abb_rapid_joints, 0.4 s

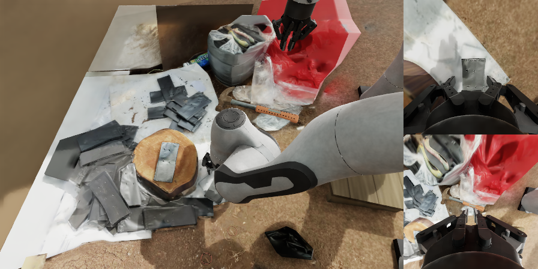R joints 17 -19 -10 -142 -4 123 45, 430 -258 283, 0 0 -100, -99 -17 0, 16. L joints -3 39 -16 -111 19 147 35, 577 104 8, -1 1 -100, -93 37 1, 82. Camera 589 463 806, 9 -54 -83, -99 -16 0
T_ROB_R: MoveAbsJ [17.1,-19.0,-10.0,-141.8,-4.1,123.2,45.0], vmax, fine, tool0;
T_ROB_R: g_MoveTo 16.0;
T_ROB_L: MoveAbsJ [-3.1,39.5,-15.6,-110.9,18.6,147.1,35.1], vmax, fine, tool0;
T_ROB_L: g_MoveTo 81.7;

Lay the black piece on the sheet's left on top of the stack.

T_ROB_R: g_MoveTo 16.2;
T_ROB_L: MoveAbsJ [-3.1,38.9,-15.5,-112.0,18.8,148.2,34.6], vmax, fine, tool0;
T_ROB_L: g_MoveTo 64.7;
